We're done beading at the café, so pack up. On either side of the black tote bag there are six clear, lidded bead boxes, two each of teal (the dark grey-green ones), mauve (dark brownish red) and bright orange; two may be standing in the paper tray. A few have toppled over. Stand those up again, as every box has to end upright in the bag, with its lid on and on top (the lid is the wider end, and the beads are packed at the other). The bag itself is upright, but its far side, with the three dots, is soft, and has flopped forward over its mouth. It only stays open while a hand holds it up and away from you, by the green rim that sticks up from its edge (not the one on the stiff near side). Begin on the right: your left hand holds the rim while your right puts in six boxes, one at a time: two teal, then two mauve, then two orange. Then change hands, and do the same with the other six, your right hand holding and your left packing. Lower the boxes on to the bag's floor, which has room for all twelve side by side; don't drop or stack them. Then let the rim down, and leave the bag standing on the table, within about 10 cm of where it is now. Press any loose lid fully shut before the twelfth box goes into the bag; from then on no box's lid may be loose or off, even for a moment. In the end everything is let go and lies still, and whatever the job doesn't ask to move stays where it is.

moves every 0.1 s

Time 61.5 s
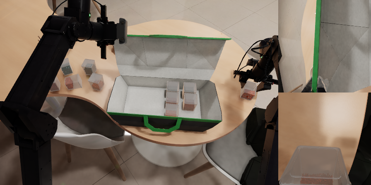C556 R614671368501600499592499462048 L479613391557559557492573432005

R500503501500500500487
R500503500500500500490
R501503500500500500490
R500503500500500500490
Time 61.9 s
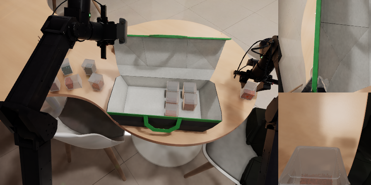C556 R614671368501600500592499462047 L479613391557559557492573432005

R498491502506500497490
R495478504513499495490
R494469504522498491490
R493462506530497488490
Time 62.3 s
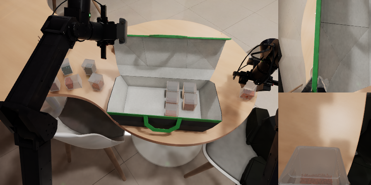C556 R610666366506599515593500464047 L479613391557559557492573432005

R495465506535498486490
R497471505536498486490
R499477506536498487490
R500478508536498487490
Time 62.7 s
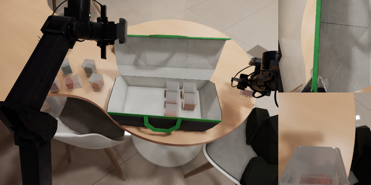C556 R607659363518583552594501467047 L479613391557559557492573432005

R501481513536497487490
R502483517537497487490
R505488521537497487490
R506491523538497488490
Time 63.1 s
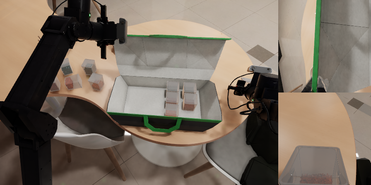C556 R607660366524553581596500471047 L479613391557559557492573432005

R506499521535497489490
R504505517531497491490
R502503512523498493490
R502502507516499495490
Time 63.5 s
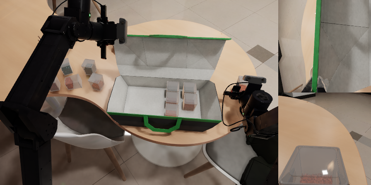C556 R607665371525524594597500475047 L479613391557559557492573432005

R501501503508499497490
R501501501503500499490
hold
hold
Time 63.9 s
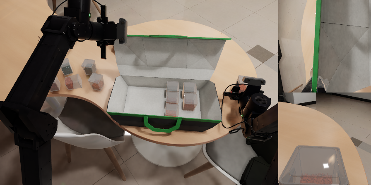C556 R607666372524519595597500475047 L479613391557559557492573432005

R501501500500500500525
R501502500500500499525
R501501500501500499517
hold
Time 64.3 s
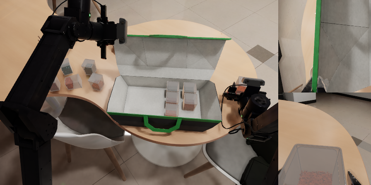C556 R608667371524519595597500475070 L479613391557559557492573432005

R500496500
R500497500
hold
hold
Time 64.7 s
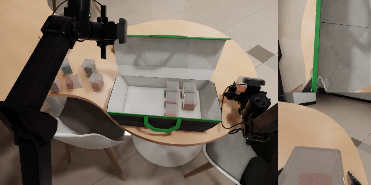C556 R608666372524518595597500475070 L479613391557559557492573432005

hold
hold
hold
R500503501489500503500
R500506501478500506500
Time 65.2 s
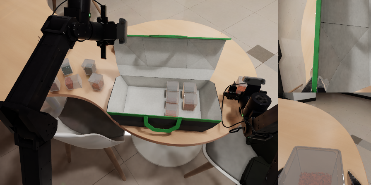C556 R608666372524525594597499475070 L479613391557559557492573432005

R500508501470500508500
R498514498466500509500
R498516495464500509500
R497514493464500509500
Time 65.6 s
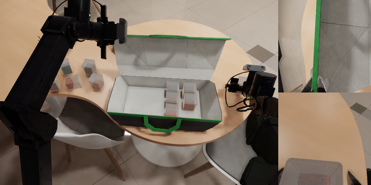C556 R609666374521560577597498475070 L479613391557559557492573432005

R497511491464500510500
R496509490464500510500
R495510488463499510500
R495508486463499510500
